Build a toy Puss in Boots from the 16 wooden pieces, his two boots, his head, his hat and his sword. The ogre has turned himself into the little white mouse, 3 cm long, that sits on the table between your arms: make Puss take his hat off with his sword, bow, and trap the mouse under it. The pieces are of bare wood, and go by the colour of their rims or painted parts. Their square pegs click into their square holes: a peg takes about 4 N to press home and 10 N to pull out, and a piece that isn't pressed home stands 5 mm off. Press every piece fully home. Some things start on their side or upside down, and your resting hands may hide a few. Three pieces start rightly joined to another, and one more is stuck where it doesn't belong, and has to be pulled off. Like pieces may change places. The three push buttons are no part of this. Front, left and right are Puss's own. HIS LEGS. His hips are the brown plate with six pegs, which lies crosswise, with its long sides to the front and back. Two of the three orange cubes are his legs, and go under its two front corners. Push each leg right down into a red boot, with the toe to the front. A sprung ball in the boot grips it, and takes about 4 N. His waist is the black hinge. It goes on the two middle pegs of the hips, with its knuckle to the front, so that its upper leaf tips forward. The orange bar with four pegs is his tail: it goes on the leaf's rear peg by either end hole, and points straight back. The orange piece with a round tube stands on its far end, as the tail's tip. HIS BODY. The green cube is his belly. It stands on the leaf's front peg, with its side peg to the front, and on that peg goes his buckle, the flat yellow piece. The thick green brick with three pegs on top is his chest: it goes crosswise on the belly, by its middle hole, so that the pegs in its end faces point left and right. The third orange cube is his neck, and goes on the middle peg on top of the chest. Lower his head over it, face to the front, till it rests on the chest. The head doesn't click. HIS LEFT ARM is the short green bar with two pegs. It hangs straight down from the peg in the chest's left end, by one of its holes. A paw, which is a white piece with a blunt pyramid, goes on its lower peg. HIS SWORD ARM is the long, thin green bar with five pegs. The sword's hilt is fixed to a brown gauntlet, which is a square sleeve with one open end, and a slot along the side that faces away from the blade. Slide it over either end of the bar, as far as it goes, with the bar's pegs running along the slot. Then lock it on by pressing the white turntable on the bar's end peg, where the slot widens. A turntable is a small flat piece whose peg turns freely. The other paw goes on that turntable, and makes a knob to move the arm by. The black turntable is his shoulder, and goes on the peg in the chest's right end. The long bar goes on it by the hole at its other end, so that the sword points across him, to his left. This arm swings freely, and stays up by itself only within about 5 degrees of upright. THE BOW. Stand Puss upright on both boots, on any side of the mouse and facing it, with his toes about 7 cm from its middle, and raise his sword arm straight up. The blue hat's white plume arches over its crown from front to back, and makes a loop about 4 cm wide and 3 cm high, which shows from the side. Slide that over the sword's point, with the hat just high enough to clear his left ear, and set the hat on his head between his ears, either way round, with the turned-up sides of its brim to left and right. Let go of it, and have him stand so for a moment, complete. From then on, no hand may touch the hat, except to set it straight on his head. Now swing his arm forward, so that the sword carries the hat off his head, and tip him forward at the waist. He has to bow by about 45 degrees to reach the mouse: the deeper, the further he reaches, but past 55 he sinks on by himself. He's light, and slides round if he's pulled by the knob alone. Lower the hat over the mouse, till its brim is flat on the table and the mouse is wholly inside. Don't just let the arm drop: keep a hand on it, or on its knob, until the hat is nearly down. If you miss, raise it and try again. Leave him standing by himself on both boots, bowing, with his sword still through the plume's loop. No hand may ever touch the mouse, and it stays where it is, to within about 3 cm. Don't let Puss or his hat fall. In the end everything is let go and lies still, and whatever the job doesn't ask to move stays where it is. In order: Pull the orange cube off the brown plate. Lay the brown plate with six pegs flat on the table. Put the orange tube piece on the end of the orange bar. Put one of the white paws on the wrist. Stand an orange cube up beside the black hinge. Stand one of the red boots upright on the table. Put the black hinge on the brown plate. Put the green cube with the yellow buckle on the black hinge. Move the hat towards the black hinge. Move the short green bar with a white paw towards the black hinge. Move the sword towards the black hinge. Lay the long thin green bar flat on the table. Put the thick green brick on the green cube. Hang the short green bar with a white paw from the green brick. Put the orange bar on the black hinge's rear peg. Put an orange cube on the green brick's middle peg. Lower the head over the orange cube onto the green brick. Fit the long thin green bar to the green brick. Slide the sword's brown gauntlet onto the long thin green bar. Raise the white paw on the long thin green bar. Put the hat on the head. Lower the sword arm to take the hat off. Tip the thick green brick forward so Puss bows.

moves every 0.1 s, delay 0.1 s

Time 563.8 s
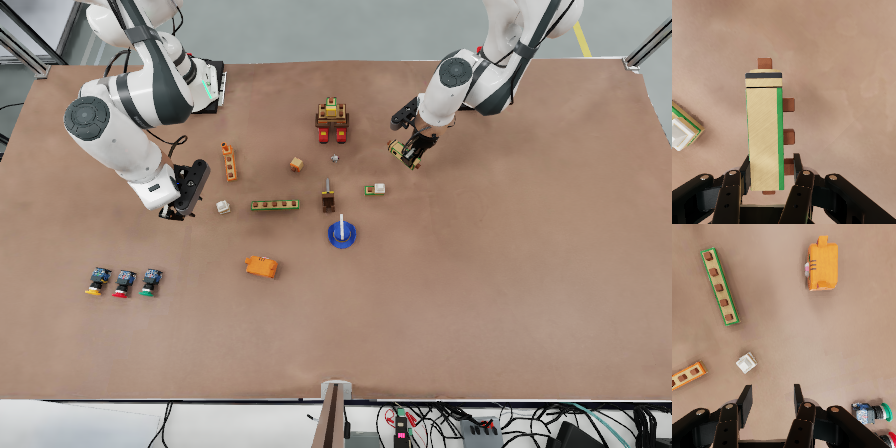C571 R405685326503600501473502404054e374567430 L557716379496600501569502572043e612565438

R547486490506523489500 L481470482506476510490
R536490491505518492500 L484477485505482508490
R536491490505518492500 L481479483505482508490
R538490490506520492500 L479481481506480508490
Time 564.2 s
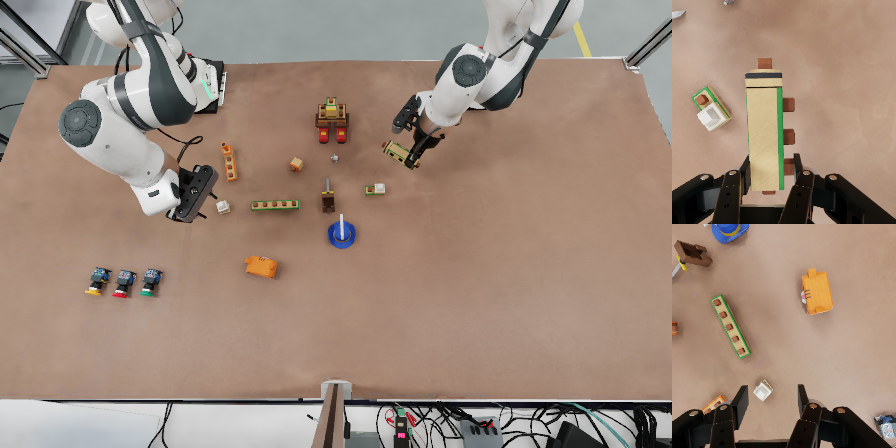C571 R417680324513599505457510410054e377568427 L553708374488599503554504584043e614564441

R531492492505517493500 L482486483505483507490
R535490491507518493500 L479484479506482507490
R539488491508520492500 L476483476508480508490
R532490492507517493500 L480487479507483507490
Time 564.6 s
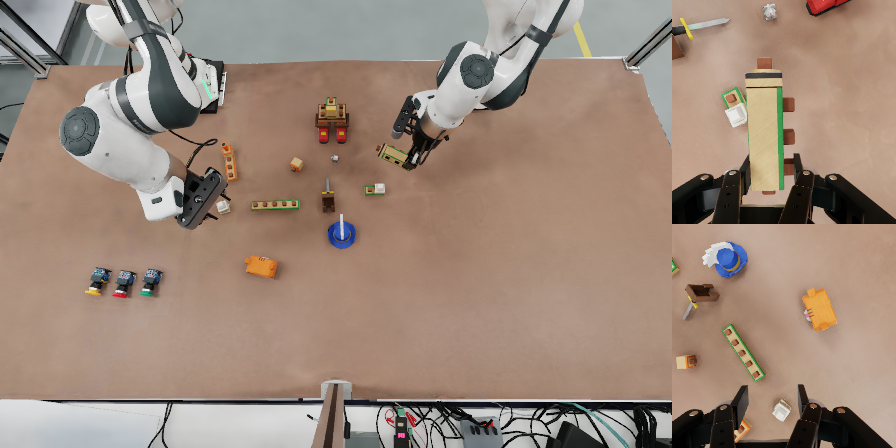C571 R427677322522597508444519420054e380570425 L548702370481598505537502593043e615564441

R535489490507518493500 L477486475508482507490
R538489489509519492500 L475487472509480508490
R531491491508516494500 L478492476507483506490
R533490489509517494500 L475492472508482507490
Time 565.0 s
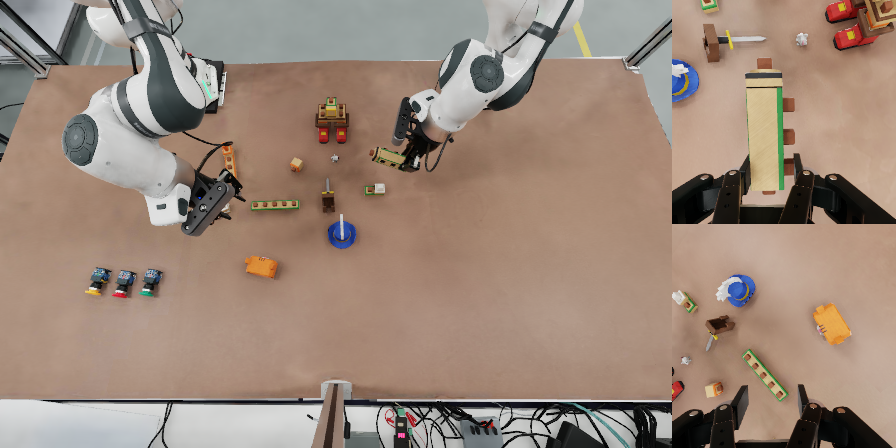C571 R437674320530595511434529431054e383572422 L543695365474596507521499598043e615564440

R537489488510520493500 L472493469510480507490
R530491489508517494500 L475497473509484506490
R533489488510517493500 L473496468510483506490
R537488488512519493500 L470495466511480507490
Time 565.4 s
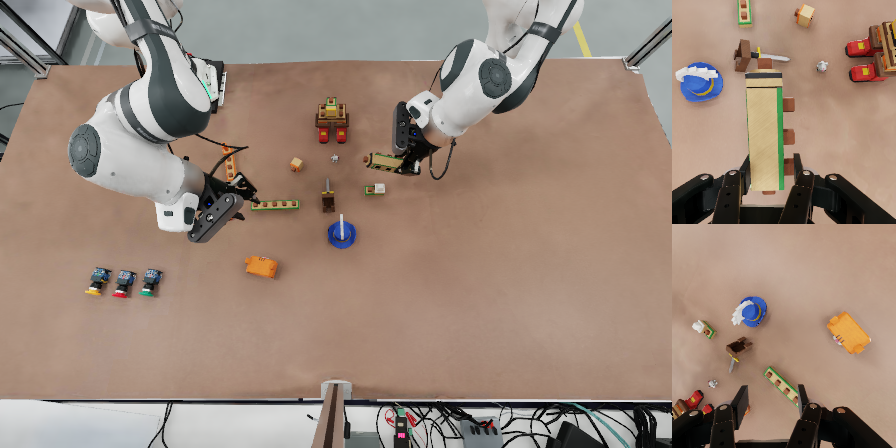C571 R447671318538592514427539444054e386574419 L538690359468594509505492600043e614565438

R529490490510516494500 L474499471509484506490
R533490488511517494500 L471497468510483507490
R537489488513519493500 L468495466512481508490
R529491490510515495500 L474499470510485506490
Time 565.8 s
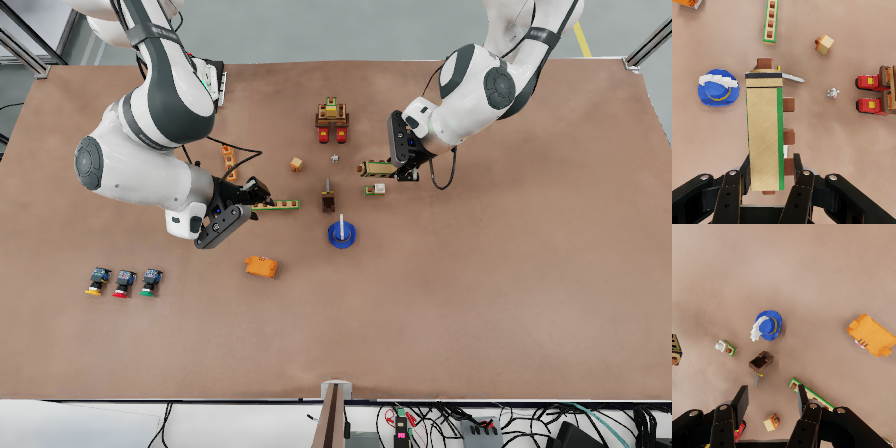C571 R457668317546587517423549460054e389577415 L532685353461592511488483598043e611566434

R532490488512516495500 L472497467511483506490
R536489488514518494500 L468496464513481507490
R542488487517520492500 L463493461516478508490
R544489486518521492500 L461492458517477509490
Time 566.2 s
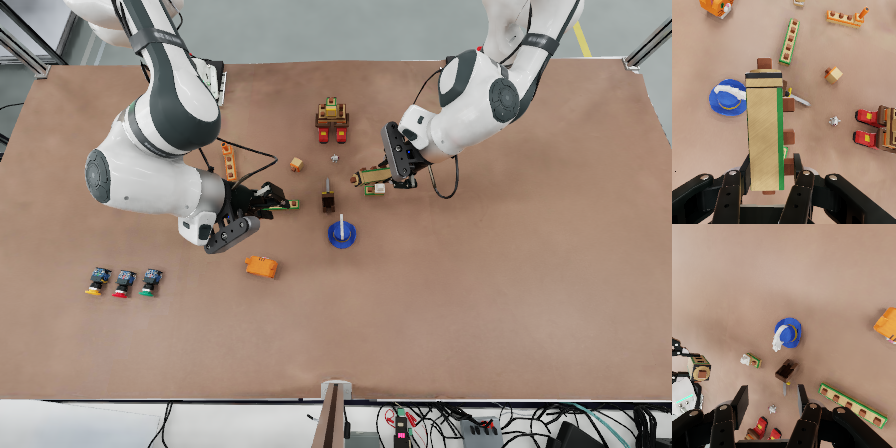C571 R468665315554581521421558479054e392581411 L525680347455588514472472592043e609568430

R543491486519521493500 L460493456517477509490
R541492487520520493500 L460495456518478509490
R538496489521519493500 L460496457519478508490
R534498490521519494500 L460497457519478508490
